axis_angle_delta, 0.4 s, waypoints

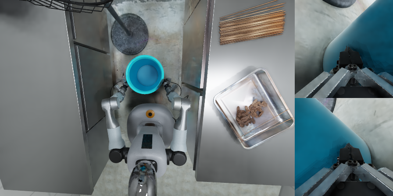R 514 -106 175, 65 42 -63, -13 -76 -63, 0. L 510 201 172, 65 -41 -64, 10 -79 61, 0. Camera 571 -56 1502, -22 7 -97, -1 -100 -7

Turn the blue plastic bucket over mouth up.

right position: -0.3 -0.1 0.3; rotation: 0.00 -0.46 0.89 2.3
left position: -0.1 0.0 0.4; rotation: -0.05 -0.41 -0.91 2.3
